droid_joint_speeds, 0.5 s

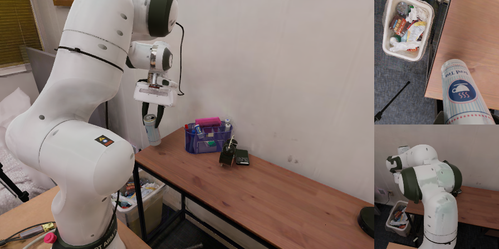R joints 11 30 21 -103 -7 107 68, 455 284 143, -38 -10 -92, 20 -98 2, 54. Camera -136 -374 616, 69 54 -48, 62 -79 0

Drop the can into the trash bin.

[0.22, 0.12, -0.01, 0.09, -0.11, 0.28, 0.35, 0.51]
